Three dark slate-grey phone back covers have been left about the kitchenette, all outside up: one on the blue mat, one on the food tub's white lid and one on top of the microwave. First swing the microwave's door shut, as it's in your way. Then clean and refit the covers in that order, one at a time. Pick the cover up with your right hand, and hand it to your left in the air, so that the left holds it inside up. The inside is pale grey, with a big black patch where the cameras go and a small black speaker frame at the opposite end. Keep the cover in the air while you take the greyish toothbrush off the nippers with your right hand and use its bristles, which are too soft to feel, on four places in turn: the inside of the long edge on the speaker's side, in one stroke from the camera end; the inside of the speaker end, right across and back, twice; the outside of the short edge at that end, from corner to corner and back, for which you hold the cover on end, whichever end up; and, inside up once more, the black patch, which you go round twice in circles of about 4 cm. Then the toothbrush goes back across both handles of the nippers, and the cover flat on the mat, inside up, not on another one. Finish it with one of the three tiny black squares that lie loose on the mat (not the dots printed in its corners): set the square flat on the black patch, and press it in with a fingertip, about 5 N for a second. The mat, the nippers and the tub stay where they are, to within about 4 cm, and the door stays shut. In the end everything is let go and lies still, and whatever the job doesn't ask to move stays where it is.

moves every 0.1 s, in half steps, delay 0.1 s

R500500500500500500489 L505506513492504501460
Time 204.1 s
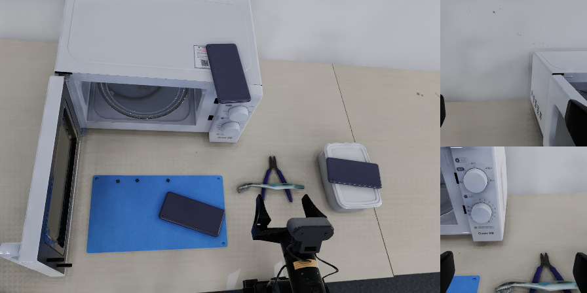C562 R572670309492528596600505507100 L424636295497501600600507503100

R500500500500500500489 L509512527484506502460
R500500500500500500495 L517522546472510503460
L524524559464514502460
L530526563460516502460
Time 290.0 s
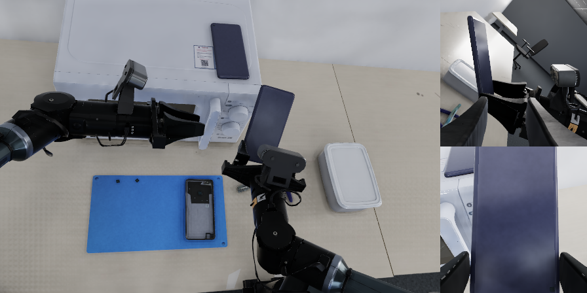C562 R554656330504540592599510492074 L523637329599508508511438422032

R469470491515480489490 L501494510
R473472491515484491490 L501494508
R475474491515484491490 L501496506
R479474492513486493490
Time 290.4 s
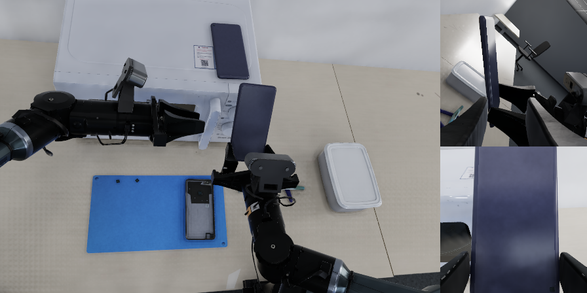C562 R548653328494534594600505505074 L523636330599508510513438423032

R488478495511492495490
R492482497509494495490
R492482497509494495490
R492482495509494495490
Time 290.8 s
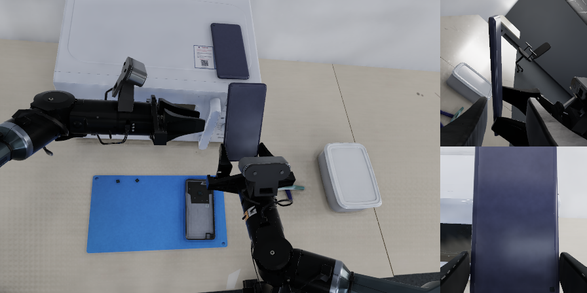C562 R544651327487530595599502513074 L523636331599507511513438423032

R490482495508494497490
R490482495508494497490
R496484498508496497490
R502488500506500497490
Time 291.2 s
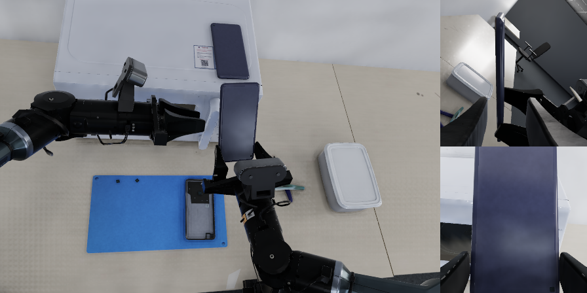C562 R541649326483528595598500518074 L523636331599507511513438423032

R506490501
R508490501
R508490501
R508492501
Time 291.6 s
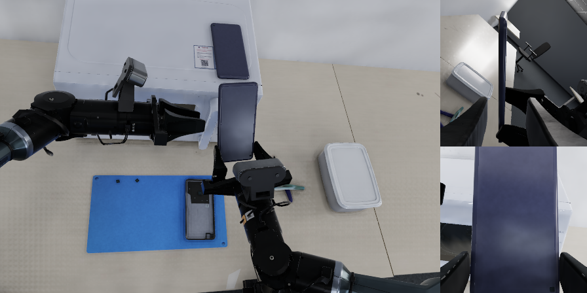C562 R541649326482526595598499519074 L524636331599507511513438423032

R506492501
R504494502
R502496500
R500498500
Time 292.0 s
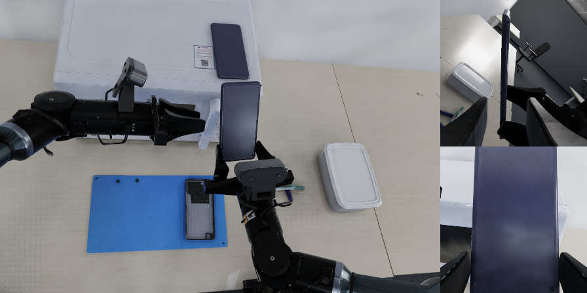C562 R542648326483526595598498518074 L524636331599507511513438423032

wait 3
L516502502
L534506503498502498500
L544508504
L542506504
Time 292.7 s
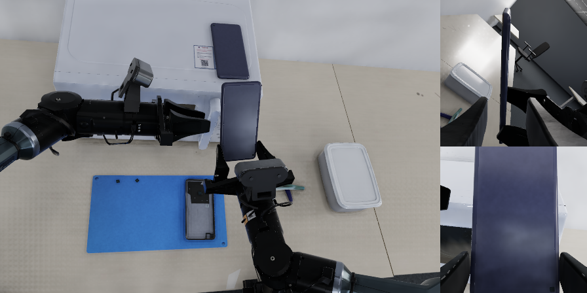C562 R542648326483525595598498518074 L527637331599507510512438423032

L534504505
L526502505
L518500504
L516500502
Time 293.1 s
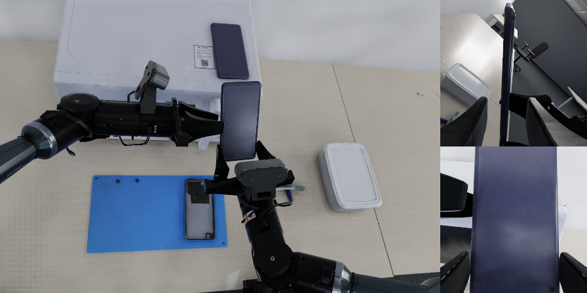C562 R542648326483525595598498518074 L533638332599507509511437423032

L516500502
L518500502
L518500504
L512500503
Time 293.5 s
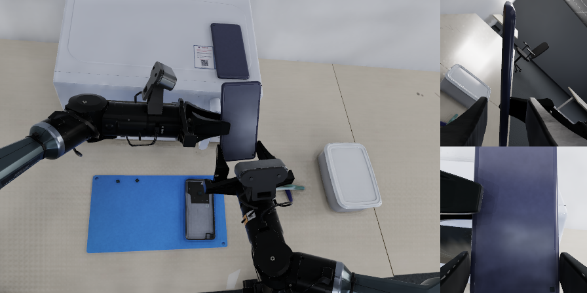C562 R542648326483525595598498518074 L536638332599507509512437423032

L506500503
hold
hold
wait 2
L500498500500500500468
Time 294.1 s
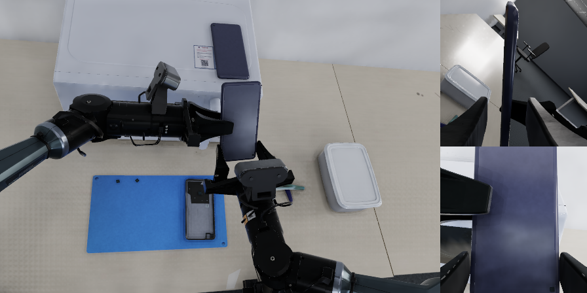C562 R542648326483525595598498518074 L537638332599507510512437423032

L500500500500500500468
L500500498500500500483
L500500496500500500494
L500500496500500500494
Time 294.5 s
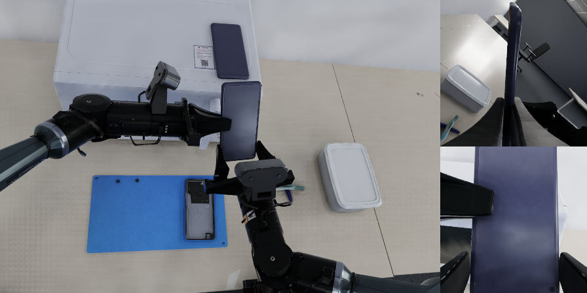C562 R542648326483525595598498518074 L537638333599507510512437423006

L500500498500500500494
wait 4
R500496496500498502516
R501492490500498502516 L500500498
R503486474496492500513
R508484461492490497500
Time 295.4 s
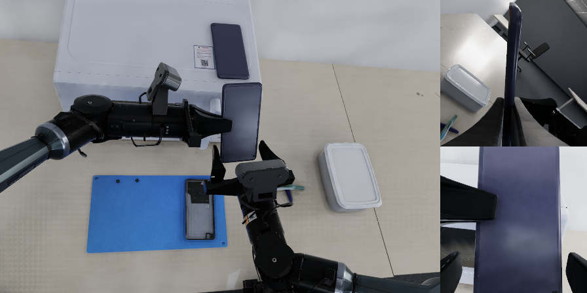C562 R541647325481524595598499520088 L537638332599507510512437423006

R516494457483486488500 L496498504
R524504460476486479500 L496496504
R524518466473484469500 L492502499508498503494
R523526468471484465500 L488508495518496506494
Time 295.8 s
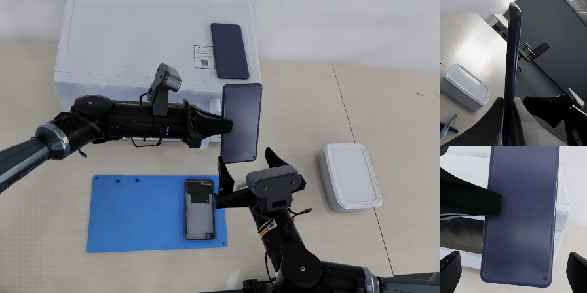C562 R544644319475533591596496527088 L537639332599507510512437423006

R519538470470480461500 L481516490529494509494
R519542470470480459500 L475520487539492512494
R517550472472478459500 L474524483545492515494
R511554471474476461500 L474524481547492517494
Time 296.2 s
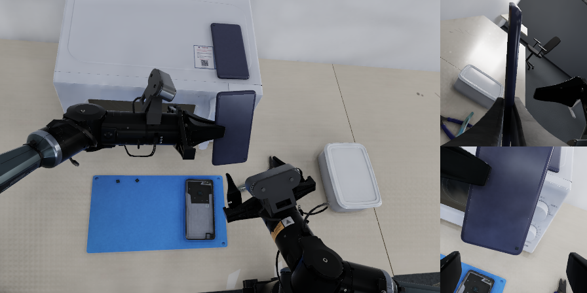C562 R548649314478552583591480537088 L534642330598511514518450415006

R511562475474476463500 L474524479549494517494
R508568479473476465500 L474524479549494517494
R508576483475476465500 L472522479548494519494
R510586483476474463500 L472522479548494519494
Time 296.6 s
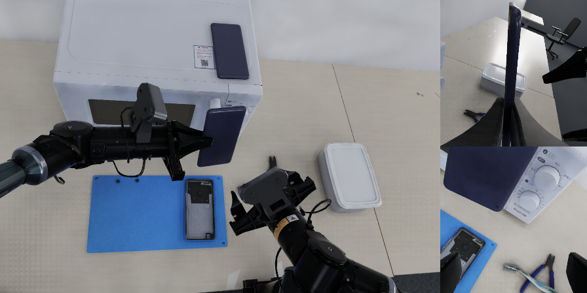C562 R552658311483567573580467549088 L529647327596517521525476406006

R512592485476474463500 L472522479546494519494
R513592487475474465500 L474522479546494519494
R513590489475472467500 L474522479546494519494
R515588489477470470500 L474522481546496519494
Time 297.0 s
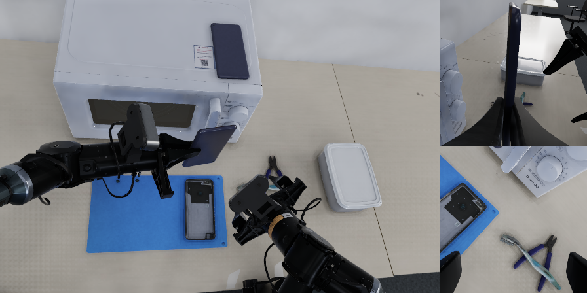C562 R556671309491578562565458563088 L524651323593521529529504404006

R515582489477468471500 L472522481546496521494
R515578491475468473500 L472520481546496521494
R514568497475468473500 L472520479546496523494
R516562502472468475500 L472520479546496523494
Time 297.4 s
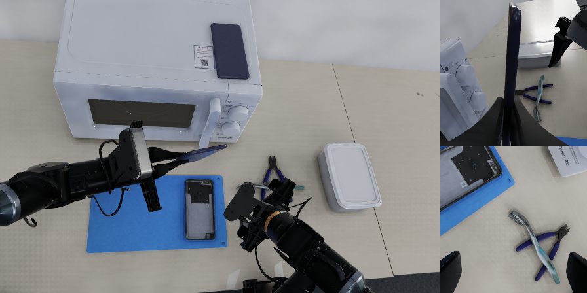C562 R561684308499587550545456578088 L518656320590524537529531410006

R519554510472468479500 L470520481546498523494
R524546519470468481500 L470518481546498523494
R529534535467470485500 L470518481544498523494
R531526549467472489500 L470516479544498521494
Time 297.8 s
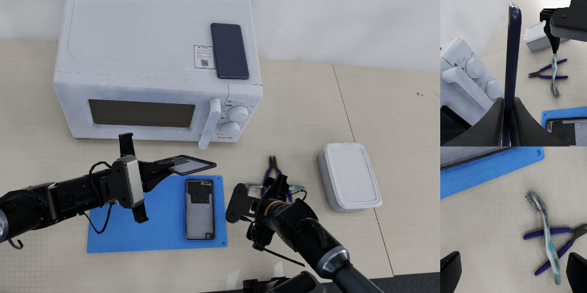C562 R566692310506594533524466591088 L513660317586526545524557421006

R538520558468476495500 L470516481544496521494
R544520557468478499500 L470514481546498521494
R549518555470478503500 L472510481546498521494
R551518553467476505500 L472506481546498521494
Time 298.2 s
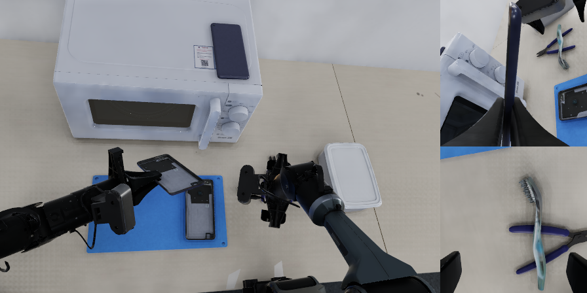C562 R574695320508598516510483598088 L507665313581527552515577437006

R549518551469476507500 L474506481546498521494
R546516545473476509500 L476504483542496518494
R531514529481482510500 L481500488533498513494
R524514523485486511500 L481498488533498513495
